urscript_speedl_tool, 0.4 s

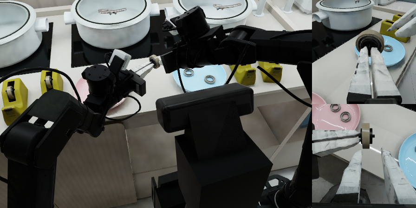R 26 453 538, -51 62 60, 79 7 61, 28. L -20 484 549, 65 0 76, 76 0 -65, 4. Camera 658, 0 77 64, 100 0 0

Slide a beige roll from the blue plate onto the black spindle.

speedl(in_tool([0.002, -0.003, 0.006, -0.08, 0.00, -0.08]), a=5) # right
rq_move(186) # right
speedl(in_tool([0.000, 0.000, 0.000, 0.00, 0.00, 0.00]), a=5) # left
rq_move(255) # left
